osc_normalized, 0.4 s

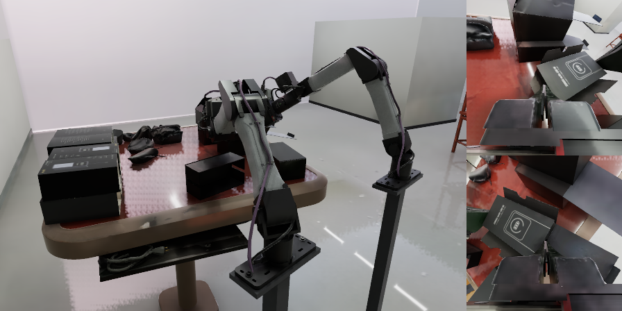R 536 -201 95, 73 38 -56, 29 -93 -24, 0. L 570 -12 89, 71 -68 -19, -63 -74 24, 0. Camera -371 769 469, 70 -62 -36, -67 -74 -1

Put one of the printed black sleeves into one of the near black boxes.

[-0.037, -0.080, 0.059, -0.006, 0.036, -0.005, 1.00, 0.021, 0.093, 0.075, 0.000, 0.000, 0.000, 1.00]
